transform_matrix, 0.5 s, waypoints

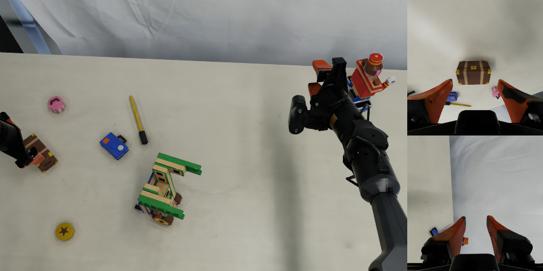R 487 -255 297, 91 20 -35, 36 1 93, 47. L 401 421 82, 20 -16 -97, 70 71 3, 99. Camera -17 -42 989, 46 2 -89, 4 -100 0
right matrix: -0.193 0.356 0.914 0.487 0.979 0.007 0.203 -0.255 0.066 0.935 -0.350 0.297; gripper: 0.047
left matrix: -0.685 0.700 0.204 0.401 0.682 0.714 -0.159 0.421 -0.257 0.030 -0.966 0.082; gripper: 0.099

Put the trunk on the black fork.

right matrix: -0.198 0.352 0.915 0.487 0.978 0.013 0.207 -0.254 0.061 0.936 -0.347 0.297; gripper: 0.046
left matrix: -0.700 0.690 0.186 0.397 0.669 0.724 -0.170 0.421 -0.252 0.005 -0.968 0.074; gripper: 0.100
